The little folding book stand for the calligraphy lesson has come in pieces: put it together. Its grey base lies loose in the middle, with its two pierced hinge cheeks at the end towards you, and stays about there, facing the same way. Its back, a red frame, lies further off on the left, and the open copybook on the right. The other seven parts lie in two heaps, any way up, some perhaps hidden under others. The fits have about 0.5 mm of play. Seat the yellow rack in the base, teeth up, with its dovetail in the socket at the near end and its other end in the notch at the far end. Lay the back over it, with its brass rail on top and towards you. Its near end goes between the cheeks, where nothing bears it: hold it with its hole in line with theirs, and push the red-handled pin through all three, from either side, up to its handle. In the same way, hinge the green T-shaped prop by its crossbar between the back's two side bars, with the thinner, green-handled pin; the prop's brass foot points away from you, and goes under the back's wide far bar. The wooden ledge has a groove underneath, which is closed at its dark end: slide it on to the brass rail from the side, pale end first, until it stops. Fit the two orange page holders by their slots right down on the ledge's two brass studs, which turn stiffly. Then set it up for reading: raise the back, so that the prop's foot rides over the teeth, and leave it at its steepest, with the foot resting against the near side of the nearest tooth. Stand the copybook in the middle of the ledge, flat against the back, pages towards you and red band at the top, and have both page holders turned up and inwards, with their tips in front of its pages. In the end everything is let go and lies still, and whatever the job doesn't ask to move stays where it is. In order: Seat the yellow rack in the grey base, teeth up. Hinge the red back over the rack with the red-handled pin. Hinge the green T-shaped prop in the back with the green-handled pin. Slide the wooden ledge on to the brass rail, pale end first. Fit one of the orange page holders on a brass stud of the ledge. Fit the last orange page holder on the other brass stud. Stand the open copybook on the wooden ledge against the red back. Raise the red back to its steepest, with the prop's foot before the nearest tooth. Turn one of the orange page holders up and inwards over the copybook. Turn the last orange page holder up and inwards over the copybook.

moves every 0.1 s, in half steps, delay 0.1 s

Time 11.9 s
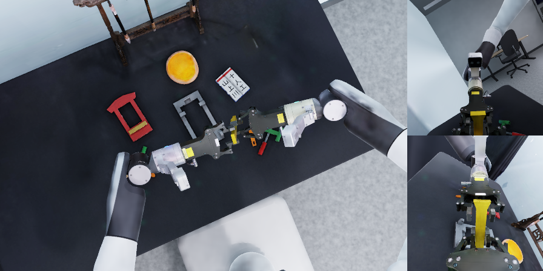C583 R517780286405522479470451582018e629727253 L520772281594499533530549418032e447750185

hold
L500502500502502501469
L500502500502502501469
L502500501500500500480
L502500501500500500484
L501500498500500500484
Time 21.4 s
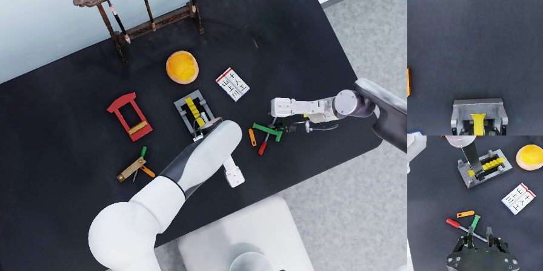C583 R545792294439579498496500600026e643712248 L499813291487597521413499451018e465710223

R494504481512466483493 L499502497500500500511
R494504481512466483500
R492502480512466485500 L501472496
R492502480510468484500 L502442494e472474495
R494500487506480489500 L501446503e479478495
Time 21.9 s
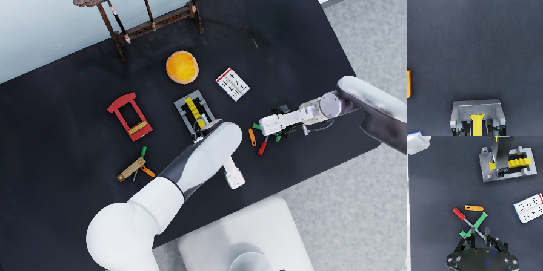C583 R545794289453588490467493594019e638710252 L499811290487597520413499451029e464709223

R495500490507480492500 L473462504
R498504487508474488500 L447466501502498501500
R496502486506480489500 L447470505
R494502487507480492500 L448480503
R498504487508478488500 L437488504500498500500
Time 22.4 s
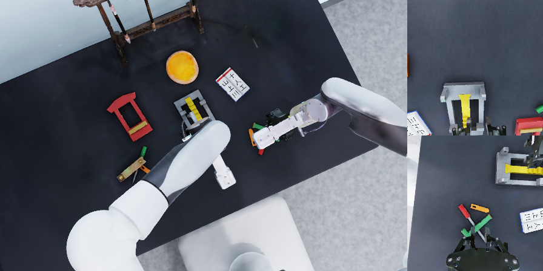C583 R544794286463592488449491586019e633708256 L491802290487597521413499450029e456704220

R497504484506478487500 L426490506
R496502486508478490500 L428490507
R496502486508476490500 L426490506502496501500
R496502486506476489500 L428488507
R496502486508476488500 L428490505
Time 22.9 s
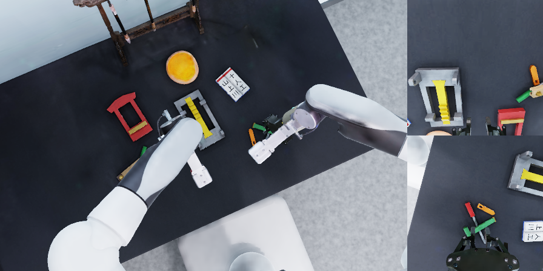C583 R544796283475596488433491573019e628707259 L474801290487597521414499449029e448702216

R498504487508476488500 L424488506502496501500
R496502486508478490500 L427490504
R496502488508478488500 L428490505
R496504486508476488500 L428490505
R496502486506478489500 L430488506502496501500
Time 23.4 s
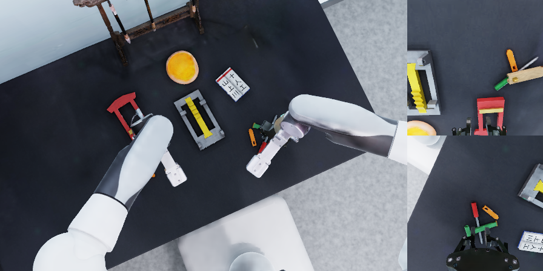C583 R543796280487599492419494558019e623705261 L458799291487597521415500448029e442700211

R499502491503488492500e480474510 L456492504
R498500493504490495500e480470508 L465492505
R501498498506488494500 L466494505
R499500496504488495500 L463492504
R500502494504490495500 L472494503501498503500
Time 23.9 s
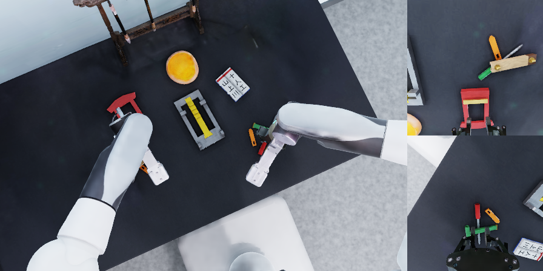C583 R543797278494600494412497548019e618700263 L447798292486597521416500446029e439700209

R501502496503494497500 L476494502
R499500496501494496500e486480504 L482494504
R501500498501494496500e484476505 L482494504
R500498500503494497500 L482494502
R501500498503496497500 L482494502
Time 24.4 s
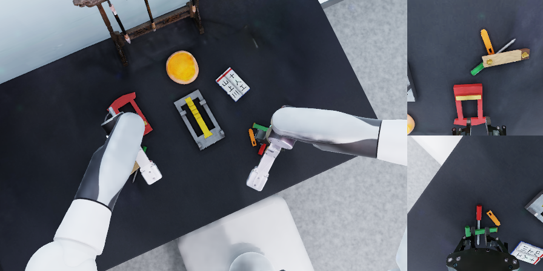C583 R543797277497600496409499542019e615698264 L442798292485597521416499446029e439700208

L484494503
L490494503
Re494488500 L495496502
Re494488500 L497496503
L497496501
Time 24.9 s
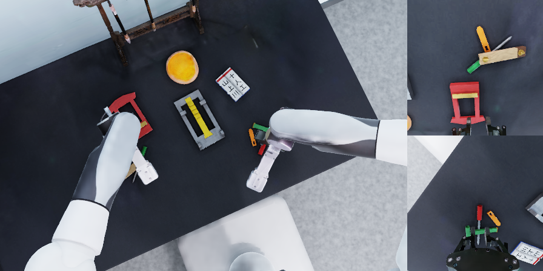C583 R543797277498600497409500541019e614696264 L440797292485597521416499446029e438700208

L499496502
L499496502
hold
hold
hold
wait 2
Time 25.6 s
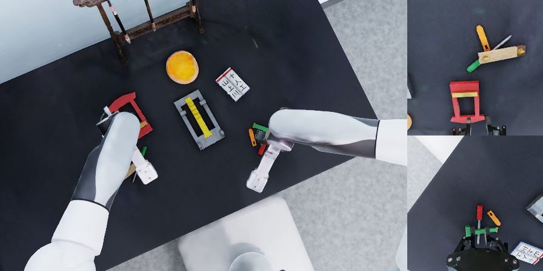C583 R543797277499600497409500541019e613696265 L440797292485596522416499446029e438700208

R498528499 L496528507
R499550497 L492548510500498500500
R504556495 L496556505
R501546496 L498546506
R501538498 L499538504
R503532497 L499532502
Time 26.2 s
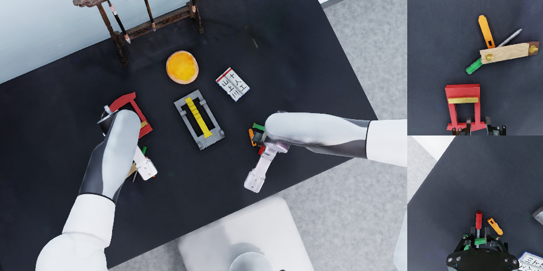C583 R542807277498600497409499541019e610700265 L438806295485596522417500445029e442705211

R503526499 L499526502
R503520499 L501520503
R503518499 L502518501
R503518499 L500518500
R502518501 L500520500
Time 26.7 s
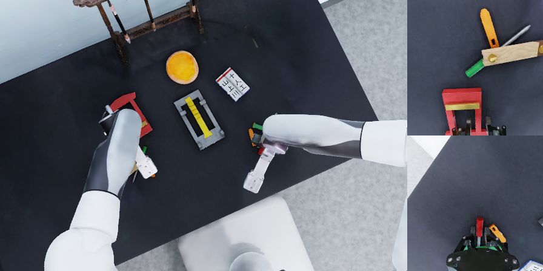C583 R542812277498600497409500541019e609703266 L437811296485596522417499445029e445709213

R502518501 L500520500
R502514501 L502516501
R503508499 L503510499
R502504501 L503506499
L503504499
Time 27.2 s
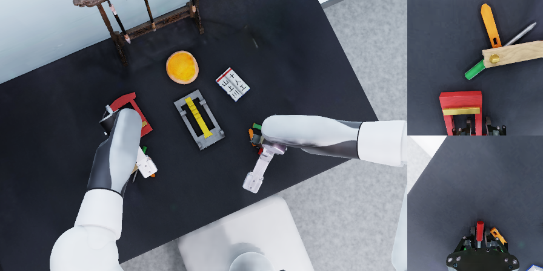C583 R542815276498600497409500541019e608704266 L437813296485596522417499445029e446711214

L503504499
L503504497
L501504498
hold
hold
hold
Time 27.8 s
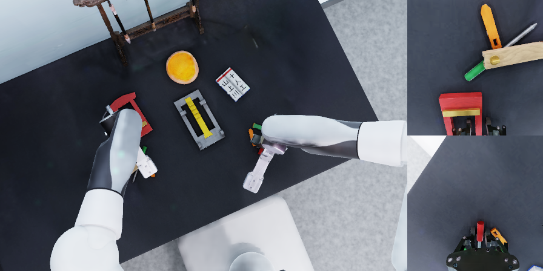C583 R542815277498600497409500541019e608704266 L437814296485596522417499445029e447711214

hold
R500500500500498500481
R500500500500498500481
R500500500500500500489
R500500500500500500489
